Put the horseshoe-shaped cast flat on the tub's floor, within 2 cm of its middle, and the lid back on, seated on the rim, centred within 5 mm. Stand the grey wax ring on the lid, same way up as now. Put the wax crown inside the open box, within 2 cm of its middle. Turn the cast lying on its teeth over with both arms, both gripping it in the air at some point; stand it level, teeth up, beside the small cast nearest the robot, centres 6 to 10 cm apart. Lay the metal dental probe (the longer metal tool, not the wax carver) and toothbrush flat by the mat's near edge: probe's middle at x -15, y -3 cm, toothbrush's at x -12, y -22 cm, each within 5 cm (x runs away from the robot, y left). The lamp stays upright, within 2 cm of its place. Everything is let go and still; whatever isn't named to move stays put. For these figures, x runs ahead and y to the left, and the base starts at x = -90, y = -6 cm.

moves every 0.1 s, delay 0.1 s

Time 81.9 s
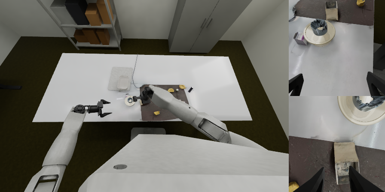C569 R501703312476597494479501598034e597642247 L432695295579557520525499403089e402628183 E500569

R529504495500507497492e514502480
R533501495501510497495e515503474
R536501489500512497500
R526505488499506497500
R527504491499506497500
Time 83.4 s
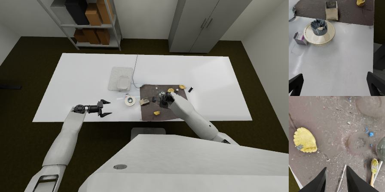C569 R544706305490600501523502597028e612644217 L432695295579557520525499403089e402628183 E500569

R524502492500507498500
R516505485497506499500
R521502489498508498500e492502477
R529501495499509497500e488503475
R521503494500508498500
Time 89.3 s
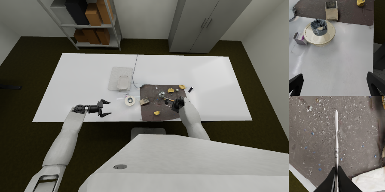C569 R570715298498600501540500592005e589649191 L432695295579557520525499403089e402628183 E500569

R466500482500492501500
R469499483500492500500
R470499485501492500500
R470499485501492500500e490498490
R469499484500492500500
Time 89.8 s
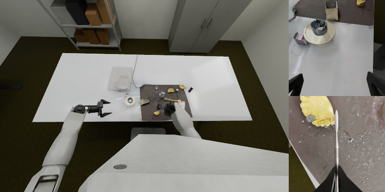C569 R553716289497600500526501597005e586649186 L432695295579557520525499403089e402628183 E500569

R467499483500492501500
R467499484500492501500
R471500484500492500500
R474500487500493500500
R484500492500496500500
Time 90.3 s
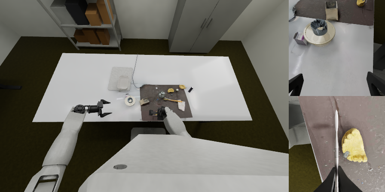C569 R537717281497600499511501599005e582648183 L432695295579557520525499403089e402628183 E500569

R492507497
R495512498501499500500
R495511498
R497509498
R498509499
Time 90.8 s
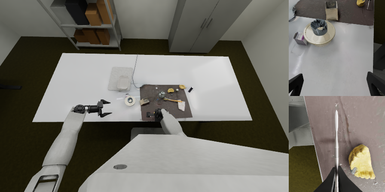C569 R532720279497600500508500600005e580648183 L432695295579557520525499403089e402628183 E500569

R499509499
R499507500
R499506500
R499505501
R499505501
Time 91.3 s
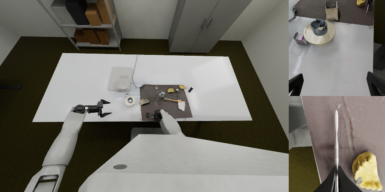C569 R532725278497600500508501600005e579648183 L432695295579557520525499403089e402628183 E500569

R499505501
R499503501
hold
R500499501500500500516
R500499501500500500516
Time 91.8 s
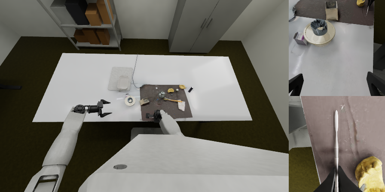C569 R532727278497600499507501600007e578648183 L432695295579557520525499403089e402628183 E500569

R500498502500500500511
R500499501
hold
hold
hold
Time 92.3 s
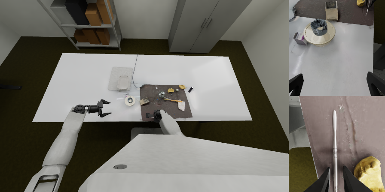C569 R532727278497600499507501600019e579649183 L432695295579557520525499403089e402628183 E500569

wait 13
R501479501
R502459502
R514462514
R525478521502501500500
R523491517
R524493517501501499507
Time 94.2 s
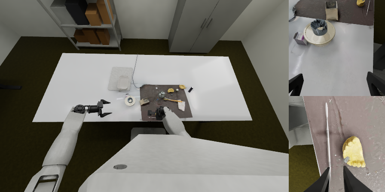C569 R537715283496600499509501600019e583649185 L432695295579557520525499403089e402628183 E500569

R523492518500501500507
R527491522
R523493520501501499500e518499516
R523494519501502499500e520498517
R526493519
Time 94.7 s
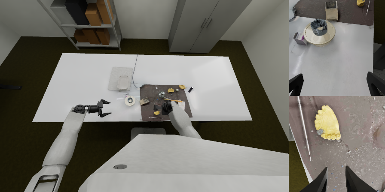C569 R548711292496600500511500599025e589649191 L432695295579557520525499403089e402628183 E500569

R530493522500502499500
R523495517
R521493518
R523493519500501500500e520496518
R529493522e524495521
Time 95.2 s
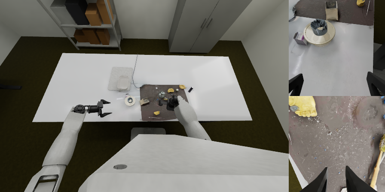C569 R558709300495600500513501599025e595649198 L432695295579557520525499403089e402628183 E500569

R528494520
R525493520501502499500
R523495518
R522496517e518494517
R520496515499501499500e520493516
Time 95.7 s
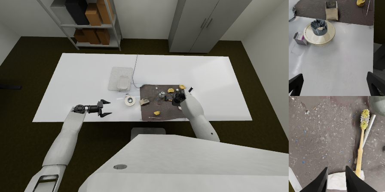C569 R570707309495600500516501599025e602648205 L432695295579557520525499403089e402628183 E500569

R518495512
R512501509
R507506506
R506508503e508496505
R505505504e510495505
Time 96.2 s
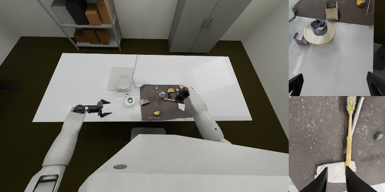C569 R577708314497600500517501598025e607646210 L432695295579557520525499403089e402628183 E500569

R507503505
R510503506
R507503505
R505504504
R504502503e508496504
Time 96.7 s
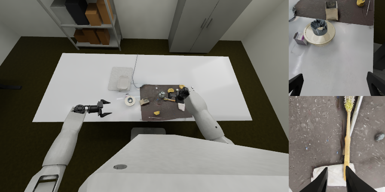C569 R579711315497600499517501599025e609645212 L432695295579557520525499403089e402628183 E500569

R503500502e508496502
R505498502
R503499500
hold
hold
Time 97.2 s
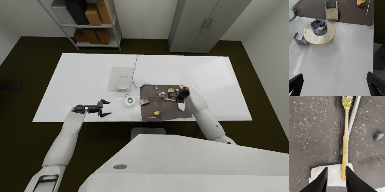C569 R580711316496600499517501599025e610645213 L432695295579557520525499403089e402628183 E500569

R502510505
R504521510
R503525510500499500500
R499523509
R497520504
R497517501
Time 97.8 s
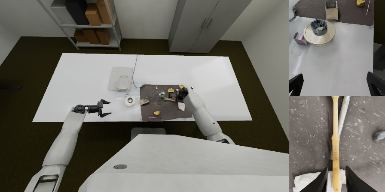C569 R584721320498600500517500599025e608646216 L432695295579557520525499403089e402628183 E500569

R496511499
R496507500
R497502501
R497500501
R497499500500500501492
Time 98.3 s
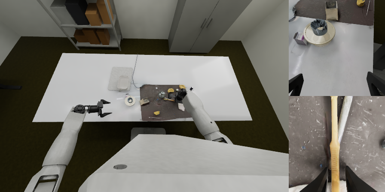C569 R583726320498600500517501599025e606646217 L432695295579557520525499403089e402628183 E500569

R497499500500500501492
R497499500500499501487
R498499500500499501489
R499499500500500500492
R499499500500500500493
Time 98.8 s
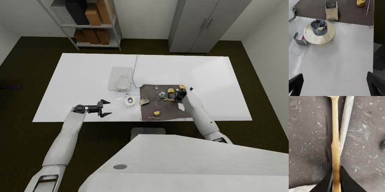C569 R583726320497600500516501599010e606646217 L432695295579557520525499403089e402628183 E500569

R499499500500500500495
R500499500500500500495
R500494500
R500489500
R501473499
R501457500
R504469501
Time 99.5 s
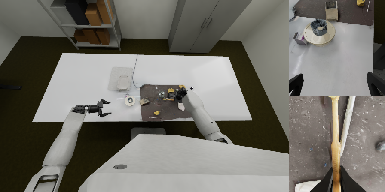C569 R580720320495600499516502599010e607646217 L432695295579557520525499403089e402628183 E500569

R507488502e512494500
R505500499e508496500
R502500498
R502499499
R502499499
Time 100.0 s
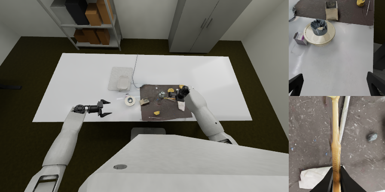C569 R581714320496600500516501599010e610645217 L432695295579557520525499403089e402628183 E500569

hold
hold
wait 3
R502500485500499500491
R504501470500498500491
R505503460499497500491
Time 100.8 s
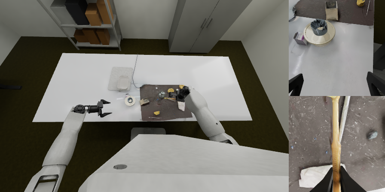C569 R582714318497600501515500599010e612644214 L432695295579557520525499403089e402628183 E500569

R505505457499497500491
R505503460500497500491
R504501462
R505503461499497500491e517487471
R504503461499497500491e517486472
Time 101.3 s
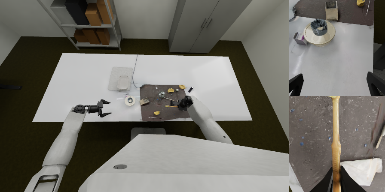C569 R584716300496600501511500599010e618641198 L432695295579557520525499403089e402628183 E500569

R506502465499497499491
R503502478
R501508487
R500511493
R499510494
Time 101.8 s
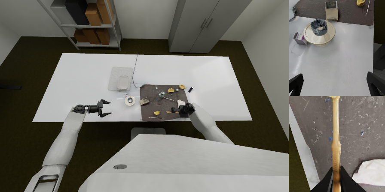C569 R586718288497600500508500600010e622637189 L432695295579557520525499403089e402628183 E500569

R499511494
R498510497
R498509499
R497508499
R496508499
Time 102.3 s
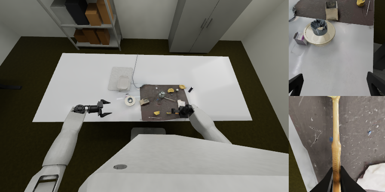C569 R587723287498600500509500600010e621637188 L432695295579557520525499403089e402628183 E500569

R497505500
R497504501
R498505501
R497503501
R496501500
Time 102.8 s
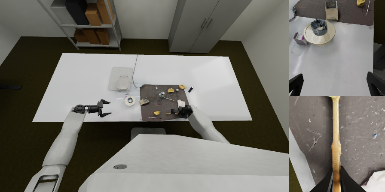C569 R587726286498600500509500600010e620638188 L432695295579557520525499403089e402628183 E500569

R497500500500499501514
R497500500500499501514
R498500500500499500512
R498499500
R498499500
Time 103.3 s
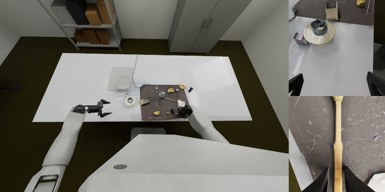C569 R586726286497600500508500600022e620638189 L432695295579557520525499403089e402628183 E500569

hold
hold
hold
hold
hold
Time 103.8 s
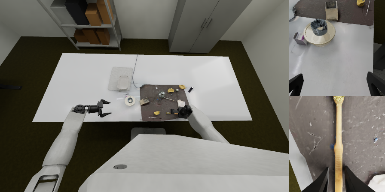C569 R586726286497600500508500600023e620638189 L432695295579557520525499403089e402628183 E500569

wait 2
R500479501
R499460502
R497463517501499503512
R500477529501498506512
R499488525500498505507
R498490527500498505518
